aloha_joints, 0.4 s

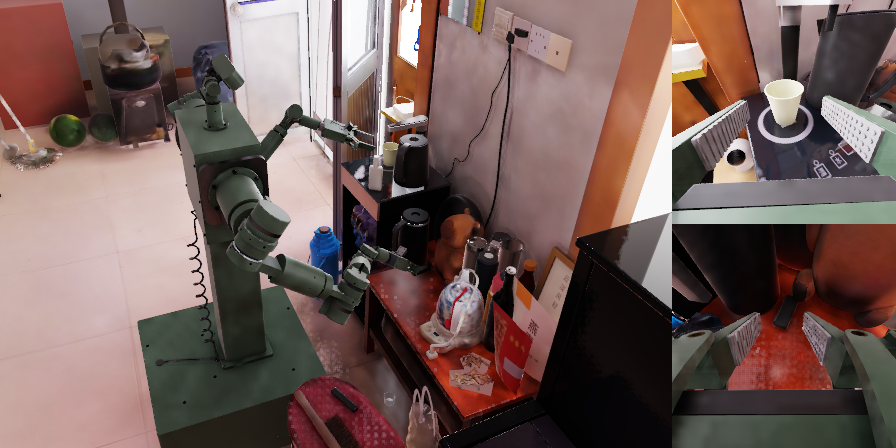R joints 143 -86 -10 56 5 -30 -102, 626 -60 51, 67 36 -65, 47 -88 0, 52. L joints -110 -102 75 -110 -24 69 37, 679 397 320, 88 -33 -35, -36 -93 0, 84. Camera -251 -1517 1385, 31 77 -56, 93 -37 0
[-1.914, -1.780, 1.314, -1.924, -0.412, 1.198, 0.641, 0.99, 2.498, -1.507, -0.169, 0.973, 0.079, -0.526, -1.774, 0.61]

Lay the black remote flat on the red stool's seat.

[-1.914, -1.780, 1.314, -1.924, -0.412, 1.198, 0.641, 1.00, 2.497, -1.525, -0.175, 0.932, 0.081, -0.504, -1.771, 0.66]
